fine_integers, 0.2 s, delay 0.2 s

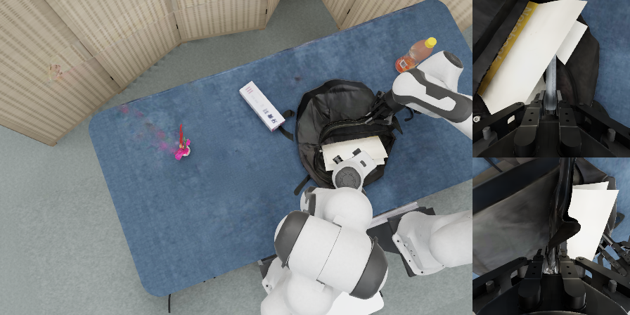R 428 -187 138, -13 46 -88, -93 26 28, 12. L 285 -70 69, 11 -33 -94, -95 -32 1, 15. Camera 248 360 1383, 15 -5 -99, -31 -95 0
42783,-18750,13791,-16767,23532,6995,1217,28499,-7021,6942,23578,-16868,4181,1515

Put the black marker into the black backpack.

42522,-19266,13503,-16846,23840,7029,1,29224,-7056,7450,23815,-16820,4218,0
